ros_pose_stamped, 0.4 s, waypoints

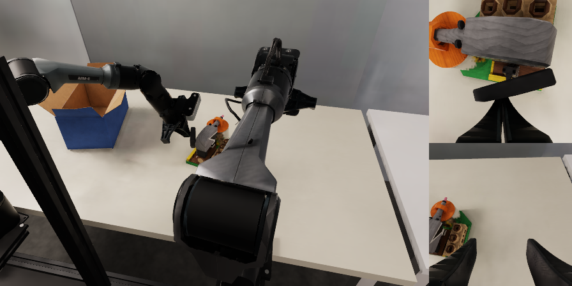R 266 -319 269, 70 -7 -71, -10 -100 1, 54. L 353 -77 84, 25 -35 -90, -96 5 -28, 0. Camera -316 -294 630, 75 15 -64, 20 -98 1
right_pose: {position: {x: 0.2665, y: -0.3194, z: 0.2688}, orientation: {x: 0.924, y: -0.042, z: 0.379, w: 0.022}}
right_gripper: {position: 0.0543}
left_pose: {position: {x: 0.3534, y: -0.0769, z: 0.0840}, orientation: {x: 0.653, y: -0.724, z: 0.219, w: 0.028}}
left_gripper: {position: 0.0000}

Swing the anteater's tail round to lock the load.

right_pose: {position: {x: 0.2664, y: -0.3192, z: 0.2687}, orientation: {x: 0.924, y: -0.042, z: 0.379, w: 0.022}}
right_gripper: {position: 0.0540}
left_pose: {position: {x: 0.3590, y: -0.0920, z: 0.0862}, orientation: {x: 0.652, y: -0.726, z: 0.217, w: 0.025}}
